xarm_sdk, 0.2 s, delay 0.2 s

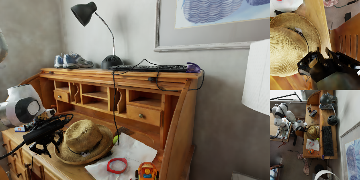R 442 -5 41, 24 -4 -97, -96 17 -24, 34. Camera 238 -663 464, 77 61 -20, 62 -79 0
arm.set_servo_cartesian([441.5, -4.8, 41.4, -166.0, 0.2, -100.1])
arm.set_gripper_position(324)

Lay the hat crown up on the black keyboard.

arm.set_servo_cartesian([451.2, -3.1, 23.7, -165.9, 0.2, -100.7])
arm.set_gripper_position(327)
